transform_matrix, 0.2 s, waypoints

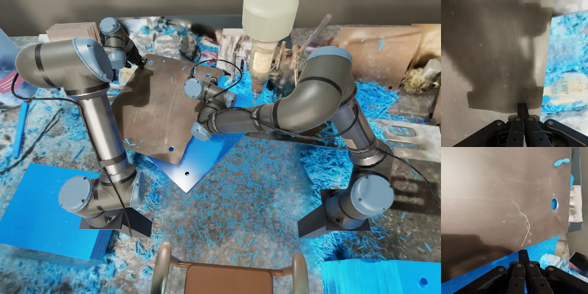R 560 39 37, 60 -21 -78, 73 -26 63, 1. L 735 432 29, 23 -8 -97, 33 94 0, 1. Camera -228 -15 1005, 45 2 -89, 1 -100 -2
right matrix: 0.330 0.732 0.596 0.560 0.944 -0.257 -0.208 0.039 0.001 0.631 -0.776 0.037; gripper: 0.001
left matrix: -0.917 0.330 0.225 0.735 0.321 0.944 -0.078 0.432 -0.238 0.001 -0.971 0.029; gripper: 0.001

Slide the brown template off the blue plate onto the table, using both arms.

right matrix: 0.315 0.736 0.600 0.567 0.949 -0.246 -0.197 0.043 0.003 0.631 -0.776 0.038; gripper: 0.000
left matrix: -0.923 0.309 0.227 0.734 0.300 0.951 -0.073 0.438 -0.239 0.001 -0.971 0.028; gripper: 0.000
